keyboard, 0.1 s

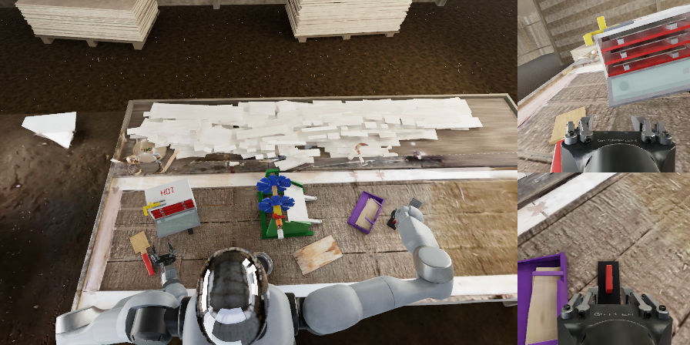R 708 1323 601, 33 86 38, 76 0 -65, 36. L -445 1373 478, -42 34 84, 90 27 35, 62. Camera 1412, 1 84 55, 100 -2 0

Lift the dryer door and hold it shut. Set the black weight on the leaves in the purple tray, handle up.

L> a1 w1
